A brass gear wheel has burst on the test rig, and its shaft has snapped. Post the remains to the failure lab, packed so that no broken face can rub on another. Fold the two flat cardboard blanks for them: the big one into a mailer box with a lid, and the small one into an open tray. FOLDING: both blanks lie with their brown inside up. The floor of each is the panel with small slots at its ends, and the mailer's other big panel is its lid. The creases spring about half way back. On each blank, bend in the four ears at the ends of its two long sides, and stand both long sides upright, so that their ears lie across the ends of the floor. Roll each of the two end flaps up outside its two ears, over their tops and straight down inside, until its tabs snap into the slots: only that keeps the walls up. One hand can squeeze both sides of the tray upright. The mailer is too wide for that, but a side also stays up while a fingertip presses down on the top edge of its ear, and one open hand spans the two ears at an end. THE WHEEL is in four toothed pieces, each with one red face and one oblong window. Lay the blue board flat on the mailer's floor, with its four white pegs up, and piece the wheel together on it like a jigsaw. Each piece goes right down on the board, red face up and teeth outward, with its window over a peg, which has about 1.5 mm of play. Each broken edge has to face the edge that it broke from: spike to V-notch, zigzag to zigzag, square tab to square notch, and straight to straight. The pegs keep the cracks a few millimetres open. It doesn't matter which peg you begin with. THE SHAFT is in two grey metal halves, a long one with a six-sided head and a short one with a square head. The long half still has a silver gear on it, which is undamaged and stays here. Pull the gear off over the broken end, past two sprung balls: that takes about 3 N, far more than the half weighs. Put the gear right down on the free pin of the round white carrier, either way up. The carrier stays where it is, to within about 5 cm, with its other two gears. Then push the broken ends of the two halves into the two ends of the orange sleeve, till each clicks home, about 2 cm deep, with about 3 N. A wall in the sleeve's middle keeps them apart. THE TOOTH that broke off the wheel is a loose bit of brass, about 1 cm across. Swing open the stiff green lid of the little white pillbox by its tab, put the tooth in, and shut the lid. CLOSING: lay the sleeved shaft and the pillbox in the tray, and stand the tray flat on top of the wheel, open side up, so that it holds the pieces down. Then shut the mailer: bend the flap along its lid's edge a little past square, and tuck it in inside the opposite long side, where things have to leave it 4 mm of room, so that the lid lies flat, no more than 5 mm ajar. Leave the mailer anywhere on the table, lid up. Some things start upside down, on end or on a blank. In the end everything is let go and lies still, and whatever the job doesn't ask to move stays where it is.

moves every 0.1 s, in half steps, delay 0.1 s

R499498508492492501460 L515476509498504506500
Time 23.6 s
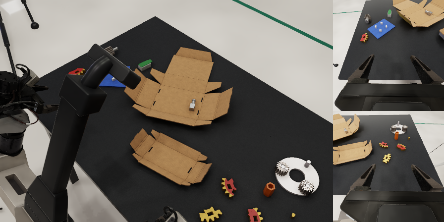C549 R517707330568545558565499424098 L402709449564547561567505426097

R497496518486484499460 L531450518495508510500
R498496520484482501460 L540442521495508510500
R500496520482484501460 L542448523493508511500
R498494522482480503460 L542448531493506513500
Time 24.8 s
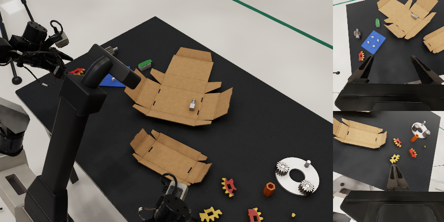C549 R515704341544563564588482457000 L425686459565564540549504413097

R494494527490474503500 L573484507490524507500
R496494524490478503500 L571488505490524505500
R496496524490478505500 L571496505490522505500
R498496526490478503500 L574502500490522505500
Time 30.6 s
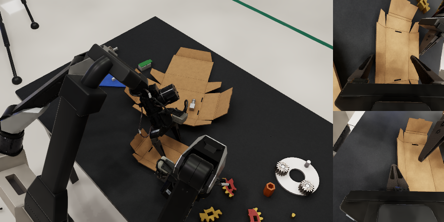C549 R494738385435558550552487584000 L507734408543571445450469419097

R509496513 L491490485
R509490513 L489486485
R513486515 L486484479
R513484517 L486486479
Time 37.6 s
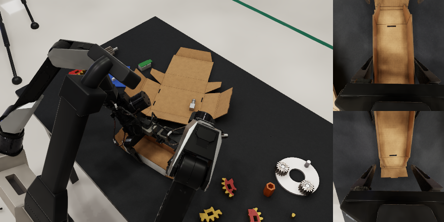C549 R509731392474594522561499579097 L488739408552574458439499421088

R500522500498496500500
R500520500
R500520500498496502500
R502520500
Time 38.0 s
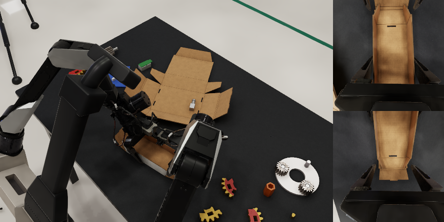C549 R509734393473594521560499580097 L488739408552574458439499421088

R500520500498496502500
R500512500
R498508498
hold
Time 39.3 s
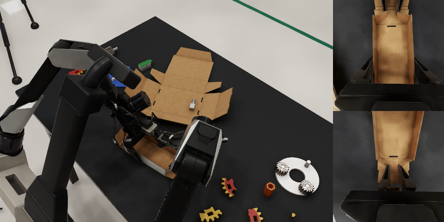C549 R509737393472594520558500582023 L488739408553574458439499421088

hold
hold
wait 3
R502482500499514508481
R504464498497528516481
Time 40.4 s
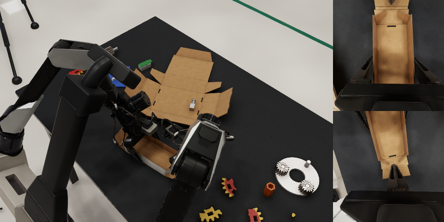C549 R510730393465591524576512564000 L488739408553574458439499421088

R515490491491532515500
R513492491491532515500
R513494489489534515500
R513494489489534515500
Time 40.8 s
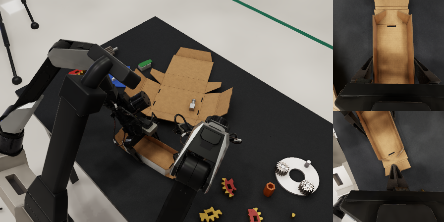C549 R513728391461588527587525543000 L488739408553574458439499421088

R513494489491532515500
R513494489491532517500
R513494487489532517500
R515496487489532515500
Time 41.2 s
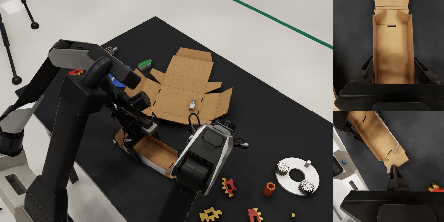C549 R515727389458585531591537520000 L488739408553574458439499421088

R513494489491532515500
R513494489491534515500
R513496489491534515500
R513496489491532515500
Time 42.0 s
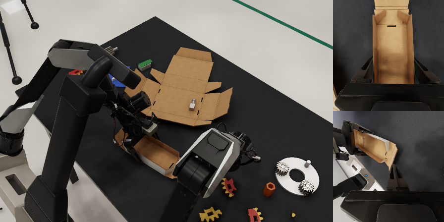C549 R520727386454579541577558473000 L488739408553574458439499421088

R482560505492518523500
R465566517493512517500
R459554517495504510500
R463530517504500506500
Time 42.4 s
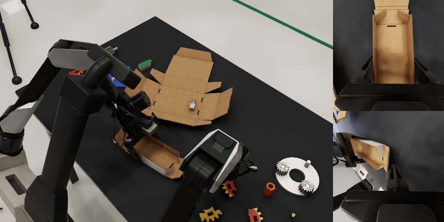C549 R518737389449574544565566462000 L488739408553574458439499421088

R463512521516500501500
R465496517505502490500
R469484510488502479500
R477480510482502473500
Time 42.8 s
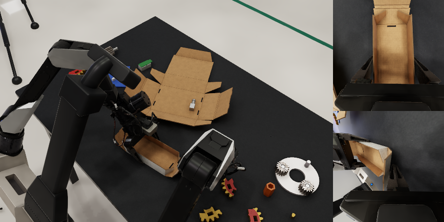C549 R512740393454575546567564463000 L488739408552574458439499421088

R481476511484502473500
R483478511484502473500
R483482511484502473500
R487480509484504473500
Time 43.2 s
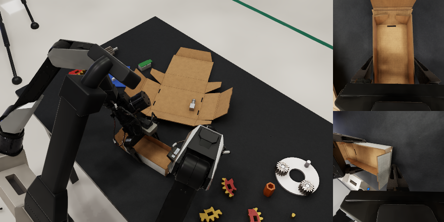C549 R509738394470588536576545453000 L488739408552574458439499421088

R489476509482504475500
R489466511484502477500
R485460513486502479500
R487474511495500488500
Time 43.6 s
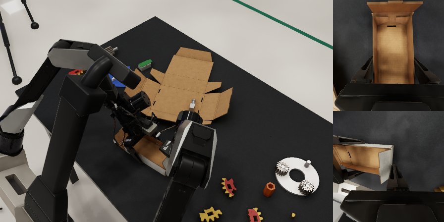C549 R508732394491597522581520445000 L488739408552574458439499421088

R492492507
hold
hold
R498502500498500498537 L500500500500502500514
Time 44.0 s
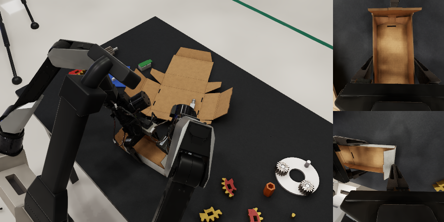C549 R507730396495597522582517445000 L488739408552574458439499421088

R498504500494502494537
R496504500496500496527
R496504500498500498507 L502498502500500500496
R494512502 L502498502500500500495
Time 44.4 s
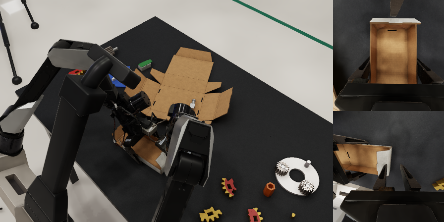C549 R506730396497598520582514444037 L487739408552575458438499421097

R488524505
R490530503
R496530498
R500526496
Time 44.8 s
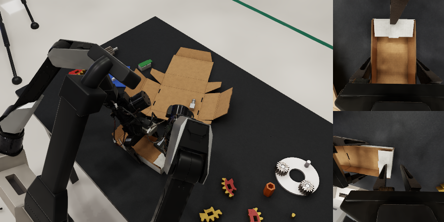C549 R505733397497598521582515444037 L488739408552575458438499421093

R500520494
R501520492
R501522492
R501524492
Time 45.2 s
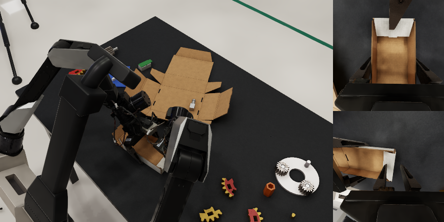C549 R505735398496597522582516444037 L488739408552574458438499421093

R501524492
R501518492
R501512492
R502506494
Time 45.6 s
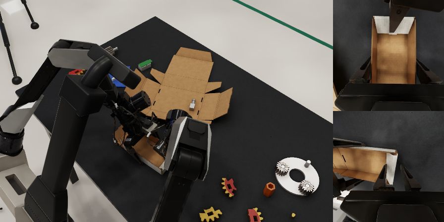C549 R505738398496598521582515444037 L488739408552574458438499421093

R502504494
R502504494
R502504494
R502504494
R502502496
hold
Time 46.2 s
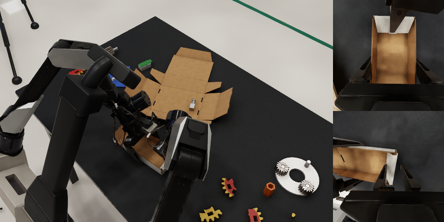C549 R505739397497598521582515444037 L488739408552574458438499421093

hold
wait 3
R504500498498500498464
R508498495496500494464
R504498500498500496478
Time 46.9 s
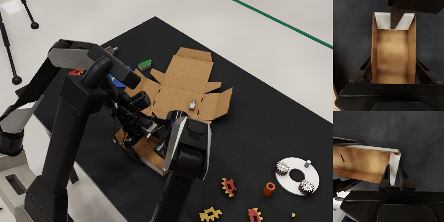C549 R506739396499598518582512444016 L488739408552574458438498421093

R496496506502500500492
R494498504502500502492
R494498504502500502492
R494498504
R494498504
R496498502
R496498502
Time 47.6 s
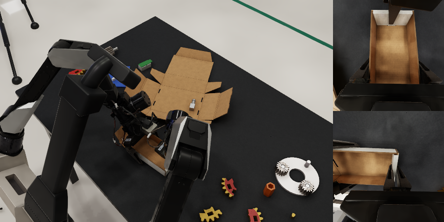C549 R507739396500598518582510443009 L487739408552575458438498421093

R496498502
R496498500
R496498500
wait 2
R498500500496500496492 L477494518507496508505
R498502500494500494492 L455486536513492517505
R502502498493500492492 L455482536511494515500
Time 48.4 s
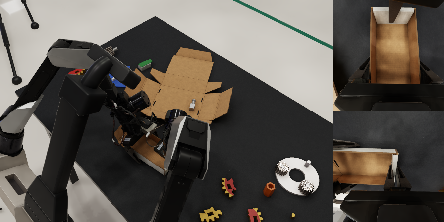C549 R505739397501598518582510443009 L485739410549578461439499421096

R508506495493502490492 L458482533511496515500
R508506497493502490493 L456488533513498519500
R508506497493502492493 L460488529513498519500
R508504499496502494493 L478488522509498509500
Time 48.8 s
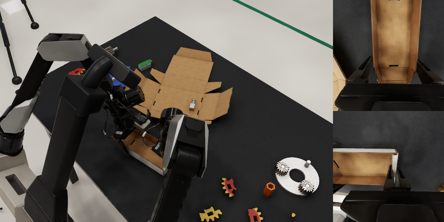C549 R505739397504599514582505443009 L476738416539587470441498419097

R508504497496502494493 L481490515507500508500
R508504497495502492493 L479494516507500512500
R508504497495502492493 L481494515507500510500
R508504499498502494493 L487494513505500508500
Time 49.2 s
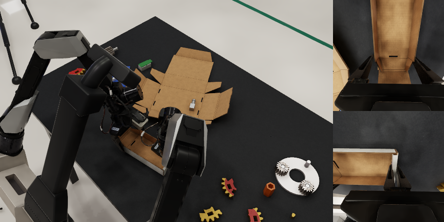C549 R505739397507599512582501442009 L472737419533591475442498419097

R506504500 L487496511505500508500
R504502500498502496493 L487496511507500508500
R506502498496502494493 L487496511507500508500
L487496509504500506500
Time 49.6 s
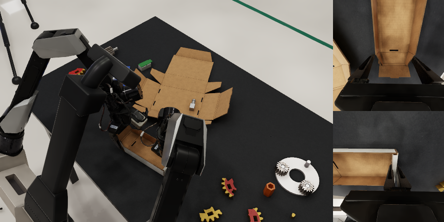C549 R506739396509599511582499442009 L469736422528593479442499419097

L492496503
L494498500
L496498498
L496498498
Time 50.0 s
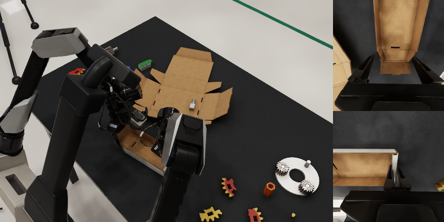C549 R506740396510599510582498442009 L469736423527594480442500418097

L496498498
L496500498
hold
hold
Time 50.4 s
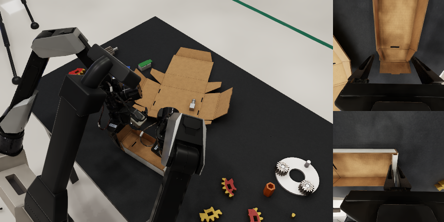C549 R506740396510599509581497442009 L468736423527594480442499419097

L496502494498500500460
L493506490498500498460
L493506490498500498460
L495504492498500498460
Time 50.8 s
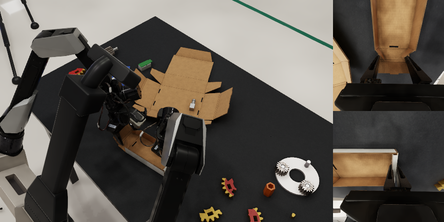C549 R506739396511599510581497442009 L468736422527594480442499418058

L498502494498500498467
L500500496498500500483
L500500496
hold
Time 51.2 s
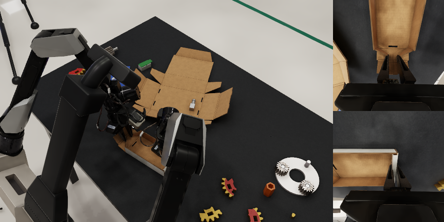C549 R506739396511599510581497442009 L467737422528594479442499418019

hold
hold
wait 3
L498482500492486499482
L496466502486472499482
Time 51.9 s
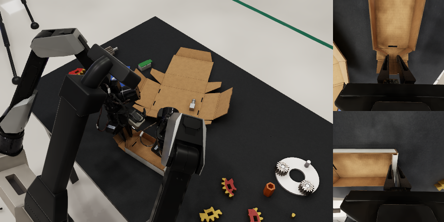C549 R506739396511599509581497442009 L467737422528594479442499418019

L495456508484468497494
L493458509484468497500
L489470513484468501500
L485482515484468503500
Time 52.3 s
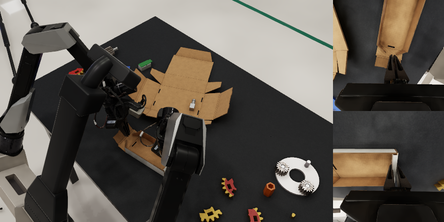C549 R506739396511599509581497442009 L467729421534590474464487408000

L481492517484466505500
L481496515482466505500
L481498517484466503500
L481498517484468503500
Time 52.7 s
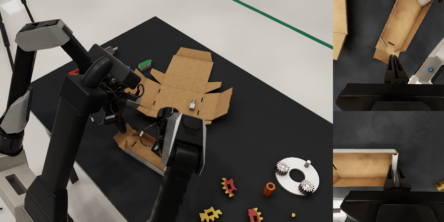C549 R506739396511599509581497442009 L465727423538588470488473404000

L481498515484468505500
L483498517484466505500
L483498515484466505500
L481498517484466505500
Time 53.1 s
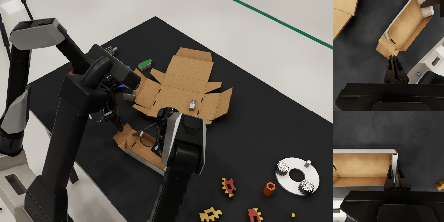C549 R506739396511599509581497442009 L462726425542585469511461409000

L481496515484468503500
L481496515484468503500
L481498515484466505500
L481500515484466505500
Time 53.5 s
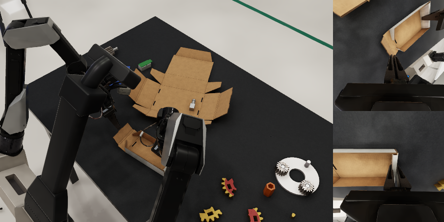C549 R506739396511599509581497442009 L459726427547582469534450420000

L485512513480470504500
L487522511478470502500
L487540511476472502500
L486554507474474502500
